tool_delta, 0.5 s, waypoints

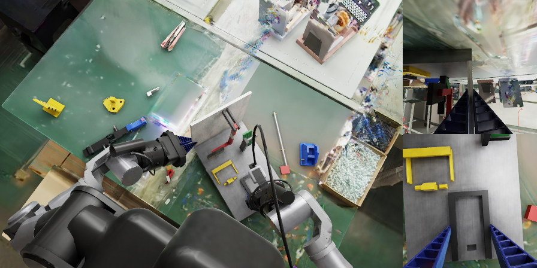R 188 1092 121, -19 92 35, 88 0 47, 64. L -25 1055 279, 69 62 37, -48 2 88, 9. Camera 1130, 0 96 28, 100 0 0

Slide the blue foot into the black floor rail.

R502500501499500502459 L498503502502500501491
